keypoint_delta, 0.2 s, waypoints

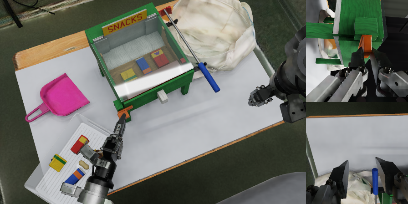R 261 737 315, -8 98 16, -89 0 -46, 41. L -80 839 304, 30 -6 95, -7 -100 -4, 12. Camera 979, 0 92 39, 100 0 0

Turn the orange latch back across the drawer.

R500500500504500502496500498 L500500501498483500501518500
